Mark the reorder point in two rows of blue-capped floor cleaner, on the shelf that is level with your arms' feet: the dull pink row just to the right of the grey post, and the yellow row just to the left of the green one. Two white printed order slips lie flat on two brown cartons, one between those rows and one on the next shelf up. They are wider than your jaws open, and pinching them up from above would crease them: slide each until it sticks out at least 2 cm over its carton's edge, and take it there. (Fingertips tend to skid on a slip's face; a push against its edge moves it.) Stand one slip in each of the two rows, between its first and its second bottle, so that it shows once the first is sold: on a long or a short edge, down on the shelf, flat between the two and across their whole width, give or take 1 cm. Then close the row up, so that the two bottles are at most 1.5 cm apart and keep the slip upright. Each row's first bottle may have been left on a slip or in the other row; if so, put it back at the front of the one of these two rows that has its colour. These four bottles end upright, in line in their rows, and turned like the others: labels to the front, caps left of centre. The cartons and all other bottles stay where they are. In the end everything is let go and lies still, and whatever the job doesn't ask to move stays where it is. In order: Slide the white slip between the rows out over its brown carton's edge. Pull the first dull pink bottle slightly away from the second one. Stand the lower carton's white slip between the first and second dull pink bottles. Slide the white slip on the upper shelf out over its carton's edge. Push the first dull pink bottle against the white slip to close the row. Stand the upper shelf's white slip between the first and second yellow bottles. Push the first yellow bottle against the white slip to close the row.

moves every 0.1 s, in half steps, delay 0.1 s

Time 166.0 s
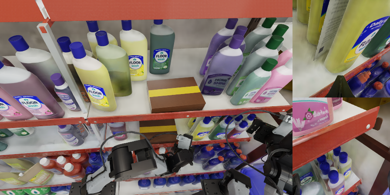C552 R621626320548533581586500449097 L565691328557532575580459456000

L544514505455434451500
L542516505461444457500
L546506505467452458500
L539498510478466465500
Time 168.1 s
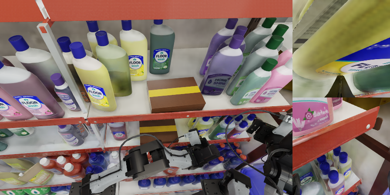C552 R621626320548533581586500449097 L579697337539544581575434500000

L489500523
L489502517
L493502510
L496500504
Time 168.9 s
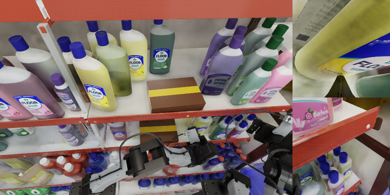C552 R621626320548533581586500449097 L577698340537544582576435501000

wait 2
L495494490
L491488479500498498500
L487474453500498500500
L482462429502500502500
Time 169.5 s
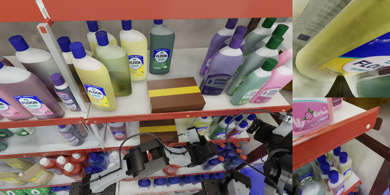C552 R621626320548533581586500449097 L576698340535544583576436502000

L481444419507508508540
L490426407511520515540
L479420415522532531540
L465430424529542548540
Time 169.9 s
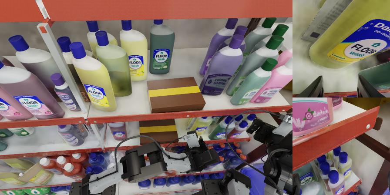C552 R621626320548533581586500449097 L572692331534541585582442495049

L454434435536546558540
L454432439540550565529
L454434439538550565514
L454440439536548562500
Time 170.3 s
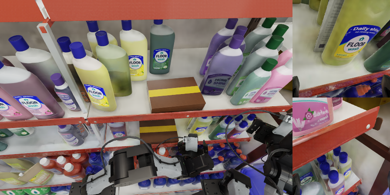C552 R621626320548533581586500449097 L562684326539536585591471470097

L461448443531544550500
L469456446524538540500
L481470453514530527500
L491476455507524514500
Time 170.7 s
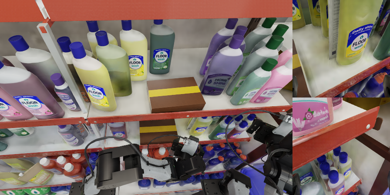C552 R621626320548533581586500449097 L555679323542534584590498456097

L501482460502520506500
L504484462498518502500
L508484462496516498500
L508484462496516496500
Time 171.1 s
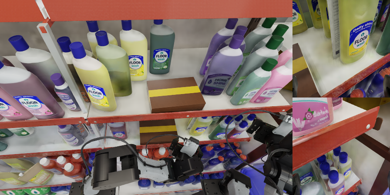C552 R621626320548533581586500449097 L554678322542533584589503454097

L508484462496514496500
L508484462496514496500
L510486471496512496500
L505494482496508498500
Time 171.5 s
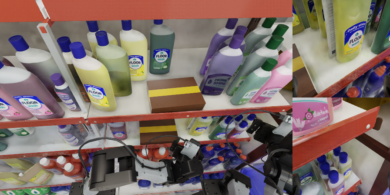C552 R621626320548533581586500449097 L555676319547533582587500450097

L500502492
L500504496
hold
hold
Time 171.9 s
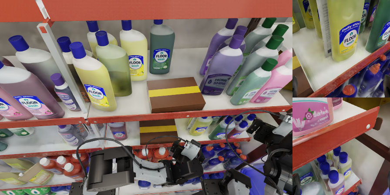C552 R621626320548533581586500449097 L555676318549534580586500448097

hold
hold
hold
hold
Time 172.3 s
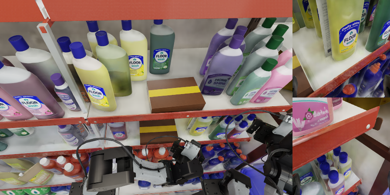C552 R621626320548533581586500449097 L555676318549534580586500448097

hold
hold
hold
hold
